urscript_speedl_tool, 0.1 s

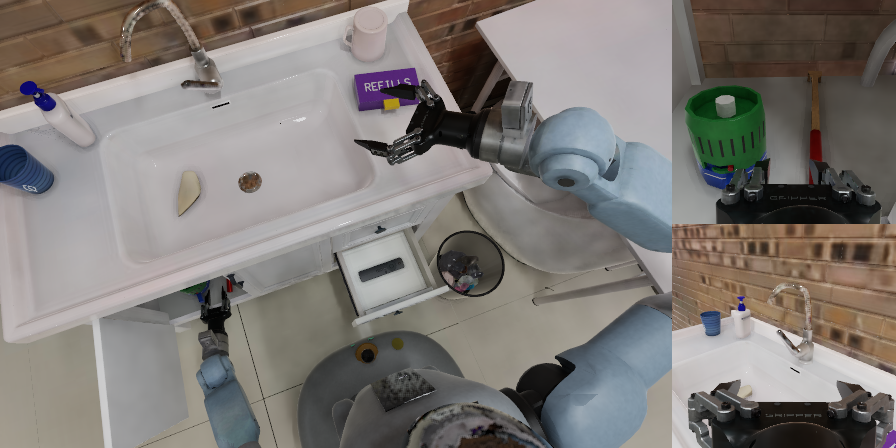R 51 532 353, -85 34 40, 42 0 91, 103. L -404 1278 168, -23 48 85, 97 0 26, 44. Camera 1339, 0 95 30, 100 0 0

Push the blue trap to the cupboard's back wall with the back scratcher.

speedl(in_tool([0.000, 0.000, 0.000, 0.00, 0.00, 0.00]), a=5) # right
rq_move(0) # right
speedl(in_tool([0.002, 0.038, 0.017, -0.12, -0.07, 0.06]), a=5) # left
rq_move(145) # left
